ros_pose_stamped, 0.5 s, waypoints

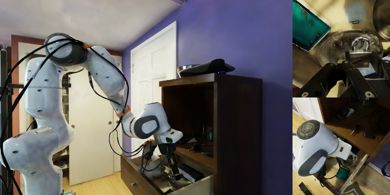R 516 -104 154, 32 -13 -94, 46 89 3, 38. Camera 100 -621 511, 45 90 -1, 90 -45 0
pose: {position: {x: 0.5155, y: -0.1043, z: 0.1544}, orientation: {x: 0.238, y: 0.955, z: -0.027, w: 0.173}}
gripper: {position: 0.0376}

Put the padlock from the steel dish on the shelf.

pose: {position: {x: 0.5502, y: -0.0313, z: 0.2790}, orientation: {x: 0.027, y: 0.964, z: -0.002, w: 0.264}}
gripper: {position: 0.0000}
